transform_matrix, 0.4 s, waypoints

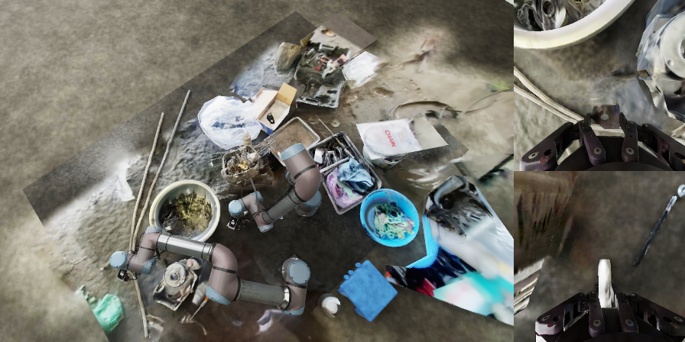R 403 -35 20, 0 -1 -100, -77 64 -1, 27. L 880 371 114, 8 8 -99, -72 70 0, 61. Camera 227 220 1683, 8 -33 -94, -97 -23 0
right matrix: -0.638 -0.770 0.002 0.403 -0.770 0.638 -0.005 -0.035 0.003 -0.005 -1.000 0.020; gripper: 0.027
left matrix: -0.692 -0.717 0.080 0.880 -0.713 0.697 0.080 0.371 -0.113 -0.001 -0.994 0.114; gripper: 0.061

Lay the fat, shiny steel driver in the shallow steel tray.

right matrix: -0.638 -0.770 0.004 0.377 -0.770 0.638 -0.006 -0.088 0.002 -0.007 -1.000 0.132; gripper: 0.018
left matrix: -0.692 -0.717 0.080 0.813 -0.713 0.697 0.080 0.340 -0.114 -0.002 -0.994 0.194; gripper: 0.055
